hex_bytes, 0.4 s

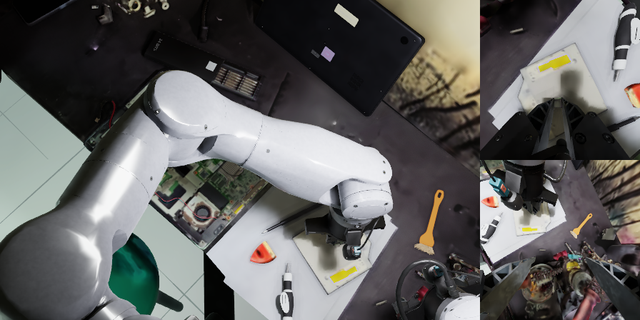R 306 930 90, 6 94 35, 92 -18 34, 81. L 188 1080 203, 1 98 -17, -100 0 -8, 11. Camera 1102, 0 95 32, 100 0 0

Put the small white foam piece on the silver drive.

80080080080080080000180C8057E6800800800ED6
